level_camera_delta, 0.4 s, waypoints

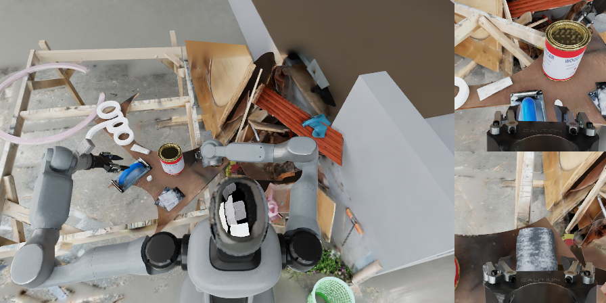R -73 1180 742, -12 87 48, 97 0 23, 78. L -427 1052 609, 47 78 41, 65 1 -76, 56. Camera 1190, 2 84 54, 100 -2 0

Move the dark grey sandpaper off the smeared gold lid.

R500501499500500500478 L516459504489514514501
